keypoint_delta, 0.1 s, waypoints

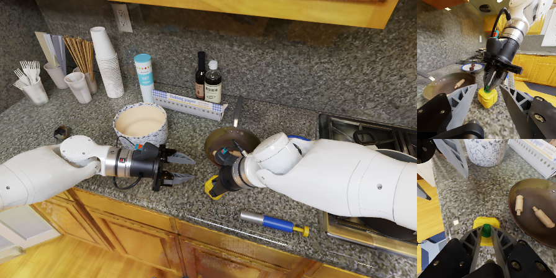R 23 603 407, -40 82 41, 71 -1 70, 12. L -50 548 404, 98 21 0, 0 0 -100, 46. Camera 668, 0 72 69, 100 0 0

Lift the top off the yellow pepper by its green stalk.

R501493500507501506490502490 L500499500499501505499501496
